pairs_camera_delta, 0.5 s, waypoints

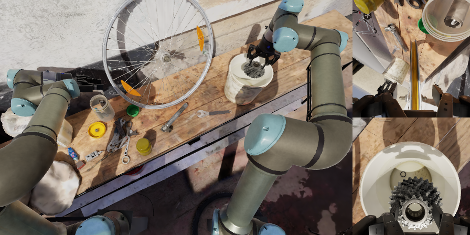R 393 -256 954, -2 44 90, 92 35 -15, 59. L -347 -152 892, 87 -2 49, -43 -50 75, 62. Camera 991, 1 -44 -90

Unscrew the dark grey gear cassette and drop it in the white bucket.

R: position x=-3 y=+66 z=+136 rotation rx=-0.4 ry=-0.1 rz=+0.1 grip=-40 | L: position x=+0 y=+0 z=+0 grip=-1
